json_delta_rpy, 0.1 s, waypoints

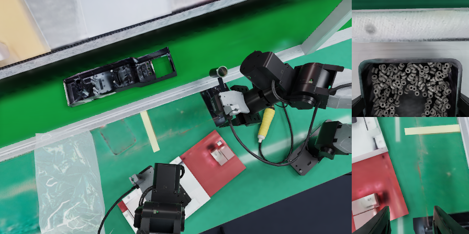R 248 -114 133, 24 62 -75, 92 -39 -2, 41. L 182 145 63, 7 1 -100, -6 -100 -1, 78. Camera 206 82 760, 19 -16 -97, -65 -76 0

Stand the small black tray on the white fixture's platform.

{"right": {"position": {"x": -0.7, "y": 0.8, "z": -0.8}, "rotation": {"roll": -0.1, "pitch": 0.4, "yaw": 0.2}, "grip": 0.43}, "left": {"position": {"x": 10.9, "y": 0.6, "z": -8.2}, "rotation": {"roll": -0.3, "pitch": -0.5, "yaw": 0.3}, "grip": 0.76}}
